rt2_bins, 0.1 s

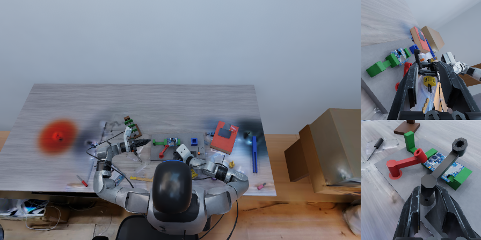R 274 22 52, 58 66 -47, 75 -66 -2, 17. L 297 154 148, 35 -93 -15, -49 -31 81, 25. Camera -99 -28 1049, 50 3 -87, 2 -100 -2

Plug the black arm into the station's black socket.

0 128 128 128 128 128 128 255 128 128 128 128 128 128 174
